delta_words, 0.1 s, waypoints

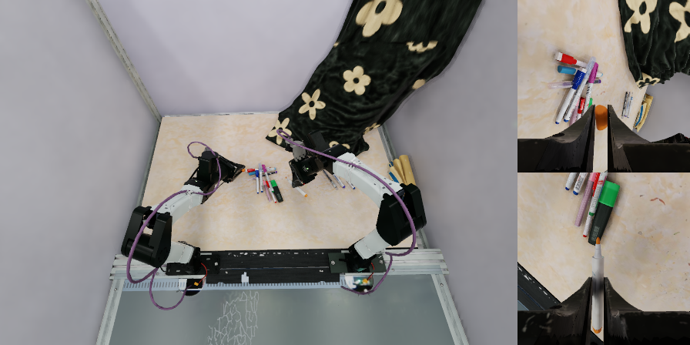R 112 836 435, -52 83 18, 73 33 60, 12. L -102 843 513, 40 53 75, 44 -83 35, 13. Camera 963, -3 87 50, 100 3 0

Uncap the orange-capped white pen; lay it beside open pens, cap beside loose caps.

R right 85 down 36 away 54 tipaway 6 cw 8 tipright 11 close 12 L left 67 down 28 near 51 tipnear 11 cw 3 tipleft 26 close 13
